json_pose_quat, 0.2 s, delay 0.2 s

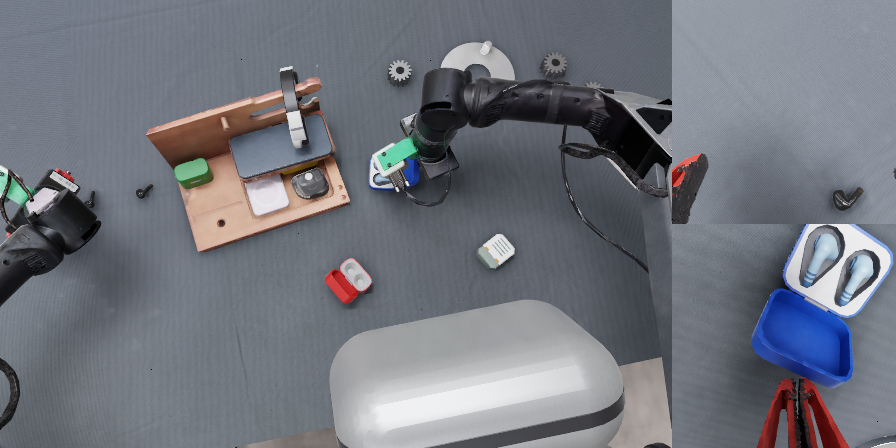R 474 -133 64, 0 0 -100, 98 22 0, 0. L 525 488 104, 45 48 -75, 73 -68 1, 98. Camera 165 84 1024, 24 -5 -97, -21 -98 0
{"right": {"position": [0.474, -0.133, 0.064], "rotation": [0.001, 0.625, 0.781, 0.000], "gripper": 0.000}, "left": {"position": [0.525, 0.488, 0.104], "rotation": [0.139, -0.857, -0.375, -0.325], "gripper": 0.098}}

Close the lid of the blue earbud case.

{"right": {"position": [0.476, -0.114, 0.068], "rotation": [-0.004, 0.626, 0.780, -0.003]}, "left": {"gripper": 0.099}}
